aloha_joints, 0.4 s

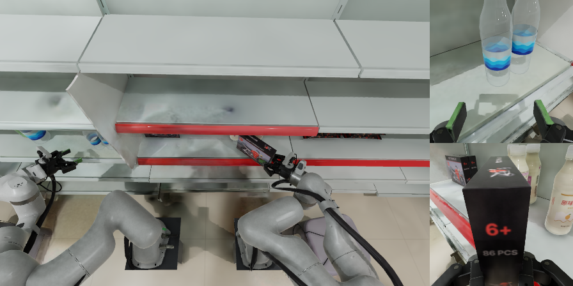R joints 24 -75 -110 -170 -10 145 -103, 347 -312 82, 64 74 -20, 75 -66 -1, 33. L joints -37 -73 103 -123 6 127 99, 349 669 84, 76 -51 -39, -55 -84 2, 86. Camera -179 -33 1054, 53 -2 -84, 0 -100 2
[-0.645, -1.269, 1.796, -2.142, 0.108, 2.209, 1.731, 1.00, 0.416, -1.309, -1.911, -2.961, -0.183, 2.536, -1.794, 0.39]

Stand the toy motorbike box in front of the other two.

[-0.635, -1.263, 1.798, -2.140, 0.117, 2.190, 1.738, 1.00, 0.683, -1.335, -1.900, -2.968, -0.195, 2.655, -1.751, 0.00]
